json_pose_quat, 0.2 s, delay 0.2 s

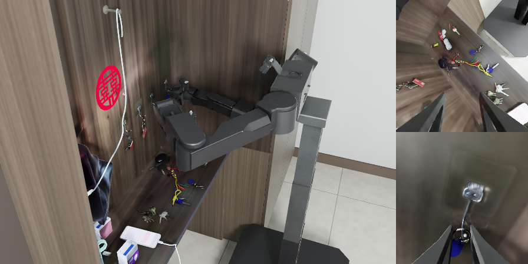R 647 -252 301, 100 1 1, 1 -97 26, 22. L 397 203 388, 2 -56 -83, -66 62 -43, 45. Camera -212 1463 1355, 31 -76 -56, -93 -38 0
{"right": {"position": [0.647, -0.252, 0.301], "rotation": [0.089, 0.696, 0.098, 0.706], "gripper": 0.022}, "left": {"position": [0.397, 0.203, 0.388], "rotation": [0.096, 0.339, -0.894, 0.277], "gripper": 0.045}}

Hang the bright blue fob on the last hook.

{"right": {"rotation": [0.088, 0.695, 0.098, 0.707], "gripper": 0.046}, "left": {"gripper": 0.046}}
